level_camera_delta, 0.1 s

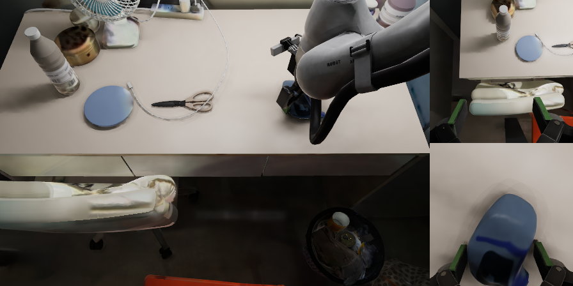R 220 694 484, 0 100 0, 85 0 53, 90. L -449 301 265, -1 86 50, 100 1 0, 90. Camera 1445, -1 89 46, 100 1 0

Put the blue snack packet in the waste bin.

R499501502500501500501 L500500500500500500499
